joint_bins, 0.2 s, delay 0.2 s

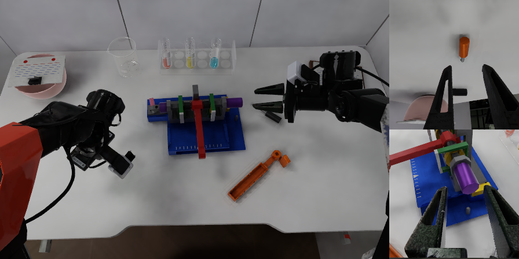R joints 4 121 -79 2 66 -43, 435 -144 143, 22 91 -34, 97 -24 0, 35. L joints -18 115 -78 46 19 105, 337 274 55, 18 28 -94, -84 55 1, 29. Camera 68 17 696, 46 -1 -89, -1 -100 0

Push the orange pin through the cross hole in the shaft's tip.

128 128 128 128 128 128 94 128 128 128 128 128 128 75
